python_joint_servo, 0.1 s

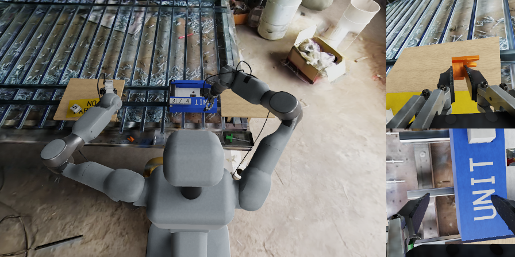R joints 55 63 -99 74 63 -27 -54, 594 -76 170, 11 29 -95, 99 -7 10, 86. L joints -15 -22 55 -89 -93 27 -43, 684 529 193, 74 41 -53, 28 -91 -31, 15. Camera -197 8 1206, 51 -1 -86, 2 -100 3
right.servo_j([0.952, 1.097, -1.736, 1.286, 1.093, -0.467, -0.940])
right.gripper.move(0.086)
left.servo_j([-0.269, -0.385, 0.963, -1.547, -1.618, 0.479, -0.756])
left.gripper.move(0.015)

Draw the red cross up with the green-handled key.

right.servo_j([1.036, 1.042, -1.769, 1.476, 1.073, -0.591, -0.848])
right.gripper.move(0.077)
left.servo_j([-0.313, -0.351, 0.971, -1.575, -1.577, 0.593, -0.693])
left.gripper.move(0.000)
